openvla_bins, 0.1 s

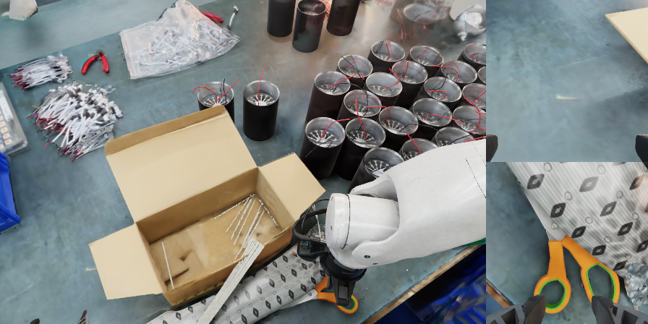R 184 223 682, 4 56 83, 17 -82 54, 31. L -335 294 638, -12 -30 95, 99 -12 8, 82. Camera 828, 0 -56 -83

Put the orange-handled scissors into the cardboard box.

131 142 144 129 125 128 96 128 128 128 128 128 128 255
